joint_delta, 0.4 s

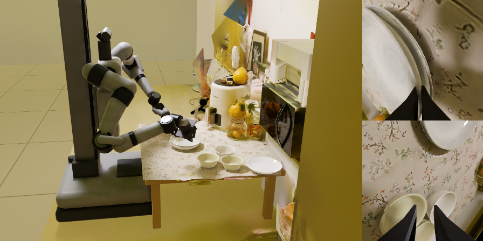R joints 26 39 24 -141 -34 -39 -77, 383 -167 125, 40 44 -80, 54 60 60, 20. L joints -35 66 -78 -120 -55 4 -16, 338 86 40, 40 -50 -77, -41 66 -64, 3. Camera 104 -1805 825, 13 93 -34, 99 -14 0

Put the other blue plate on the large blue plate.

R472490493536474512511501 L479492496485510508431516
